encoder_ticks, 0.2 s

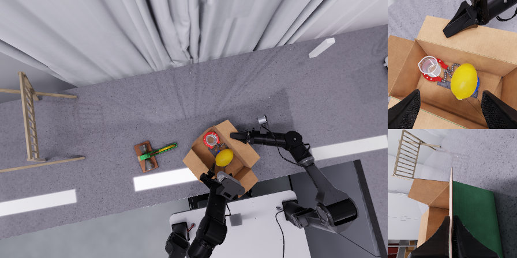R joints 8 110 -76 88 59 -43, 430 -39 115, 29 92 -26, 20 -33 -92, 3. L joints -43 83 -83 8 55 2, 307 51 192, 55 -34 -77, -68 -72 -16, 70. Camera 430 129 867, 8 -1 -100, -20 -98 0
2141,3301,1183,3053,2722,1555,3,1564,2989,1103,2139,2671,2071,70

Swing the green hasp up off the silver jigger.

2143,3313,1186,3054,2747,1554,0,1567,2954,1157,2191,2625,1914,67
